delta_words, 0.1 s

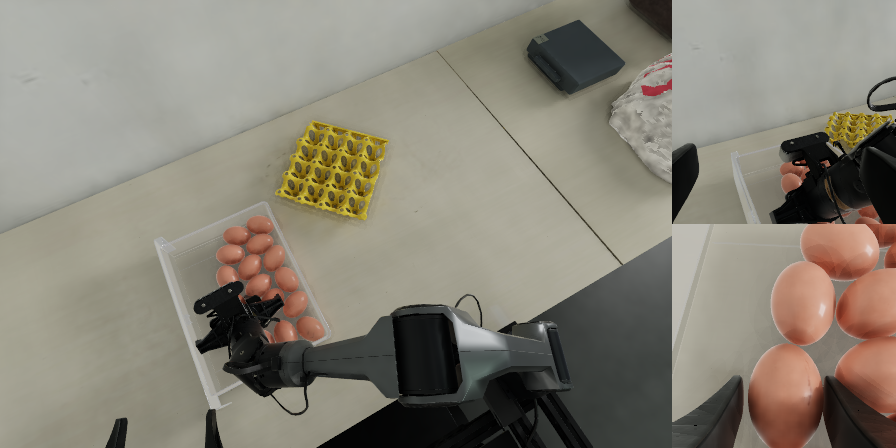R -207 722 123, -40 77 50, 84 10 53, 47. L -216 508 -57, -8 1 100, 99 11 8, 99. Camera 755, -1 92 39, 100 1 0

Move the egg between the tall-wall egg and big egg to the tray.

R tipaway 0 close 11 L right 0
